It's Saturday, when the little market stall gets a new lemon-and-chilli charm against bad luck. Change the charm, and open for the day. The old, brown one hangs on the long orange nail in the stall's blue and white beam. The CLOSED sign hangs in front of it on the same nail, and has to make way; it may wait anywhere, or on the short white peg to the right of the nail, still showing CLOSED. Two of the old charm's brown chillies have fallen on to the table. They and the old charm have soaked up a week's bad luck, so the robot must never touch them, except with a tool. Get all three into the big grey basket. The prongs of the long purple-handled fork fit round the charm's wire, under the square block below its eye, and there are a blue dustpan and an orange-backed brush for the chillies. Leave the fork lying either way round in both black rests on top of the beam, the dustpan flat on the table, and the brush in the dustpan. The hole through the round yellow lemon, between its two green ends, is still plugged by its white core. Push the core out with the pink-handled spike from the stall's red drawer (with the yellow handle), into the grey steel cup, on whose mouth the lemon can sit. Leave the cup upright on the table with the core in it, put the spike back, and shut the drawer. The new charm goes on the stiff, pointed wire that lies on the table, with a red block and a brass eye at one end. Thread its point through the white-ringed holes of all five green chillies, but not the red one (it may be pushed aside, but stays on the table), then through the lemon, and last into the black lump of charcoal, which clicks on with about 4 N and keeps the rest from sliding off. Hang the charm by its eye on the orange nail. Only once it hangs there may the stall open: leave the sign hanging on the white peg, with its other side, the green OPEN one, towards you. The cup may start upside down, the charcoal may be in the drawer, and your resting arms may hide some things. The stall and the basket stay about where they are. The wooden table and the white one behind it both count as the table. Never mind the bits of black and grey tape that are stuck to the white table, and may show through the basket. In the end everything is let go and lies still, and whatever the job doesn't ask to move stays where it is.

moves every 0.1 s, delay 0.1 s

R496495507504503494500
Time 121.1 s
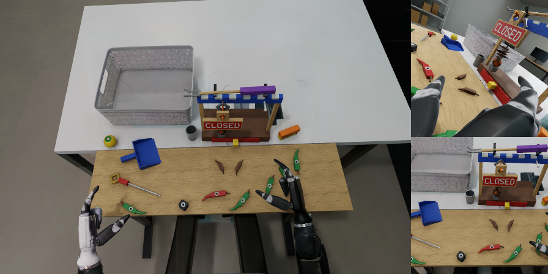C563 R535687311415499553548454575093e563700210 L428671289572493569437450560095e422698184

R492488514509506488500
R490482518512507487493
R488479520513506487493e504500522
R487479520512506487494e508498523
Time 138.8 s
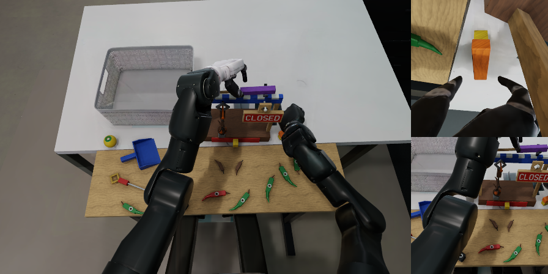C563 R563698359546587519463500593048e581663275 L516644360546589497523491597041e472637286

L503509499
L503509499
L502507499499500501462
L501504500499500501462e505501498
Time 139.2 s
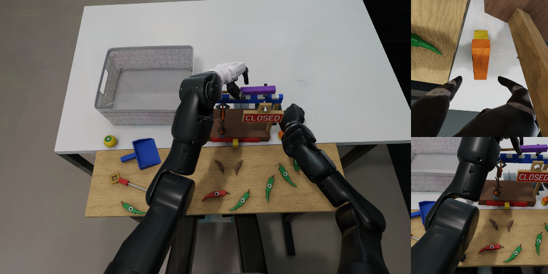C563 R563698359546587519463500593048e581663275 L517647360546589497524491597029e472638286

L500502500500500500487
L500503499499500500487
L499503499499500500487
L500503499
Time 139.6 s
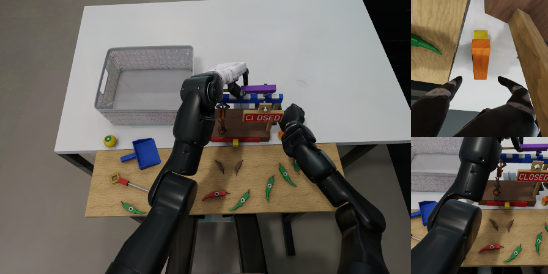C563 R563698359546587519463500593048e581663275 L518647360545589497524491597018e474638286

L499502500
L499502500
L499502500
L499502500
L500502500
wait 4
L501483495501503501490
L503465491502507501490
L507466482504513502490
L510473476507517503490
L510486472508519503490
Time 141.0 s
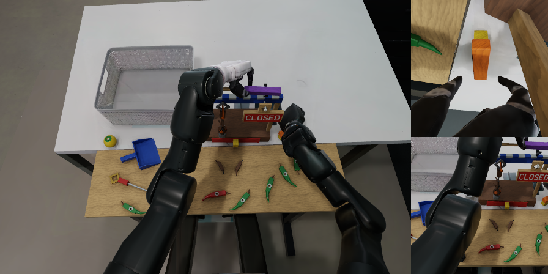C563 R563698359546587519463500593048e581663275 L520640354542590492536491593018e473636286

L510496470507519504490
L510502468506518504490e471511508
L506506469506516506490
L494504487505507505490
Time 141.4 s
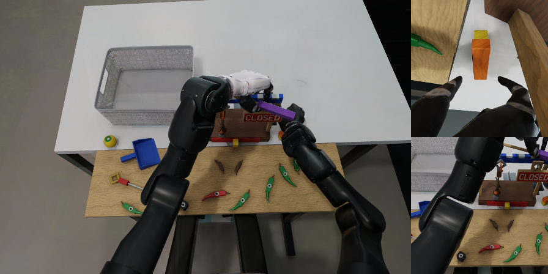C563 R563698359546587519463500593048e581663275 L527639340536593487562487577018e468640287

L498503484503509503490
L505504472503514503490e481501505
L503502480504510503490
L502506483504510503490
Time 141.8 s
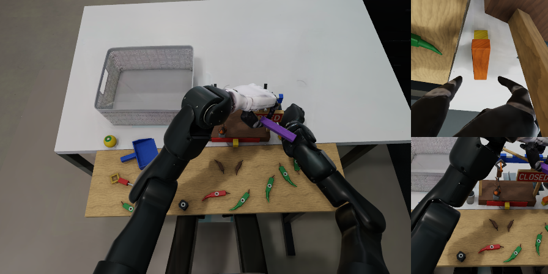C563 R563698359546587519463500593048e581663275 L528643331529594484574488566018e461642288

L506510476503514503490
L507510477502512502490e488501502
L506515479502511503490e488502502
L504519482503511503490
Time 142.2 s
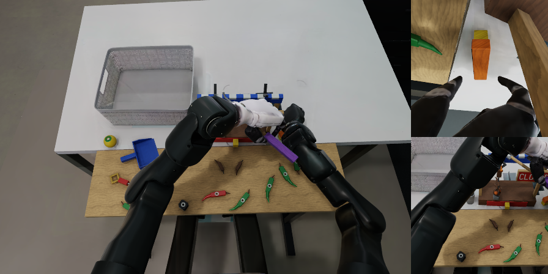C563 R563698359546587519463500593048e581663275 L530648322523595481584490553018e459644288

L506521480502513502490
L506525479500511501490e490508499
L504528480499509501490e486509499
L498531484499508502490
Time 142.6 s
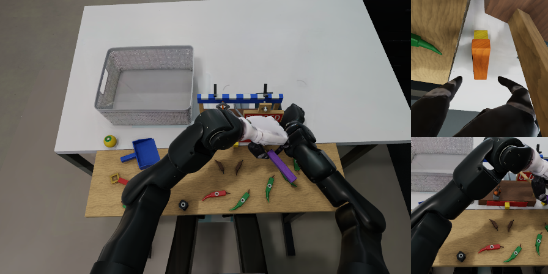C563 R563698359546587519463500593048e581663275 L532658314517596478592493539018e456648288

L497519492500505501490
L498521493499503500490
L497524494499502500490e485504500
L496525494498502500490e483502501
